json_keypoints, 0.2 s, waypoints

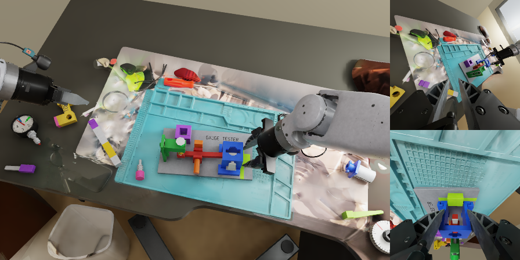R 424 -41 49, -4 49 -87, -100 -9 0, 45. L 446 373 167, 27 -65 -71, -41 -75 52, 19. Camera 83 40 790, 47 7 -88, 16 -99 0
{"right": {"points": [428.8, -100.1, 153.4, 455.9, -38.4, 49.0, 391.2, -43.9, 49.1]}, "left": {"points": [413.4, 450.6, 252.4, 437.6, 358.5, 176.8, 453.7, 387.7, 156.4]}}

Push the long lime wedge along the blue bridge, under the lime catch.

{"right": {"points": [417.6, -134.2, 174.8, 450.6, -75.1, 70.5, 386.0, -75.0, 70.2]}, "left": {"points": [413.4, 450.8, 252.2, 437.7, 358.7, 176.6, 453.7, 387.8, 156.3]}}
